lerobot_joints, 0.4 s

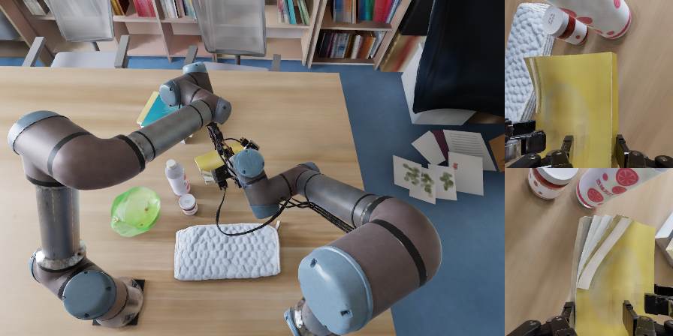R joints 117 -83 127 -163 -90 92, 432 8 132, 44 22 -87, 79 38 49, 56. L joints 59 -58 80 -91 -118 39, 516 52 128, -51 -25 -82, 74 36 -57, 47. Camera -88 -49 1037, 50 -2 -86, 0 -100 2
{"right_j1.pos": 117.3, "right_j2.pos": -82.6, "right_j3.pos": 126.7, "right_j4.pos": -163.5, "right_j5.pos": -90.1, "right_j6.pos": 91.8, "right_grip.pos": 64, "left_j1.pos": 58.6, "left_j2.pos": -58.3, "left_j3.pos": 79.8, "left_j4.pos": -91.1, "left_j5.pos": -118.1, "left_j6.pos": 38.6, "left_grip.pos": 54}

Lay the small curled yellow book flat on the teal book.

{"right_j1.pos": 116.5, "right_j2.pos": -79.5, "right_j3.pos": 122.5, "right_j4.pos": -162.9, "right_j5.pos": -87.7, "right_j6.pos": 87.9, "right_grip.pos": 62, "left_j1.pos": 61.3, "left_j2.pos": -57.6, "left_j3.pos": 78.7, "left_j4.pos": -90.5, "left_j5.pos": -118.9, "left_j6.pos": 37.7, "left_grip.pos": 53}
